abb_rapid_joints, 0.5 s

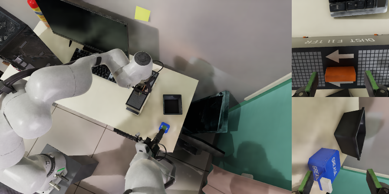R joints 33 19 0 -156 -141 119 89, 457 -151 58, 91 -7 -41, 41 -5 91, 85. L joints 3 35 -27 -100 20 129 -123, 617 62 111, -1 1 -100, 100 2 -1, 74. Camera 294 -122 1147, 26 13 -96, 47 -88 1
T_ROB_R: MoveAbsJ [33.0,18.5,0.1,-156.0,-141.0,118.7,89.2], vmax, fine, tool0;
T_ROB_R: g_MoveTo 85.3;
T_ROB_L: MoveAbsJ [2.7,34.8,-27.4,-99.8,19.7,129.1,-122.6], vmax, fine, tool0;
T_ROB_L: g_MoveTo 74.4;

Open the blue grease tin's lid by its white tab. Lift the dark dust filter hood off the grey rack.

T_ROB_R: MoveAbsJ [32.3,14.3,-1.0,-157.0,-141.0,122.2,86.2], vmax, fine, tool0;
T_ROB_L: MoveAbsJ [2.8,34.3,-27.2,-101.1,19.8,130.4,-122.9], vmax, fine, tool0;
T_ROB_L: g_MoveTo 74.7;
